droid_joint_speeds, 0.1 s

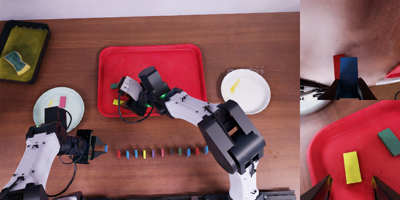R joints 35 119 69 -1 -27 -19, 361 101 46, 21 70 -68, 91 -39 -12, 40. L joints 9 79 37 -52 38 -70, 189 177 64, 4 -61 -79, 98 -11 14, 19. Camera 27 28 902, 36 -1 -93, -4 -100 0

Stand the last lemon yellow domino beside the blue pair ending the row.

[0.00, 0.07, -0.02, 0.12, -0.04, -0.24, 0.58, 0.02, 0.07, -0.11, 0.09, 0.06, -0.16, 0.86]
